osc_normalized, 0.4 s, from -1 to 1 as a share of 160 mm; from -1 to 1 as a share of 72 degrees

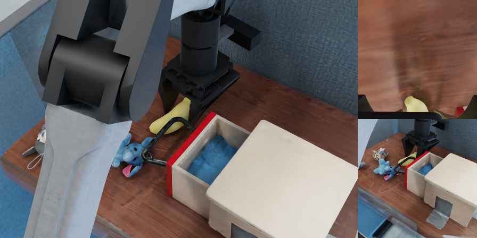R 401 68 19, -2 -1 -100, -20 -98 1, 50. Camera 0 -178 600, 53 33 -78, 52 -85 0

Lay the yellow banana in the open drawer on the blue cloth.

[0.000, 0.000, 0.000, 0.000, 0.000, 0.000, 0.23]
